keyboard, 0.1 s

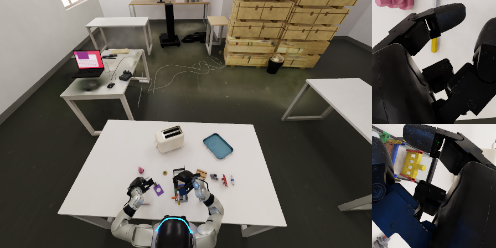R -45 914 310, -35 87 -35, -77 -5 64, 22, tips 5 70 130, 4 100 126, -40 44 61. L -261 1026 357, 49 87 7, 40 -15 -91, 23, tips -2 -70 130, -2 -98 132, -41 -42 56. Camera 1088, 0 74 67, 100 0 0

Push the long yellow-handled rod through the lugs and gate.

R> z7 L> a12 f4 w5 k1 j4 z8
